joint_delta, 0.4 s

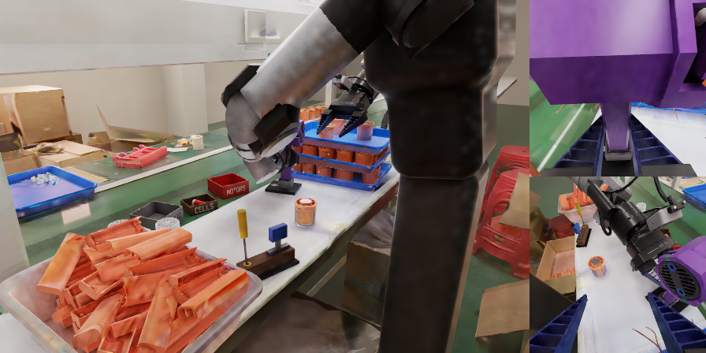R joints -46 -97 77 -114 10 -35 -24, 282 -175 200, 16 85 -51, 97 -23 -8, 82. L joints -52 24 -72 -63 -5 -19 39, 415 -155 105, 28 -92 -26, -96 -29 0, 30. Camera -192 761 439, 57 -75 -34, -80 -60 -1

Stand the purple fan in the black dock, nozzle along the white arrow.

R500500500500500500500499 L508478506545496477513470
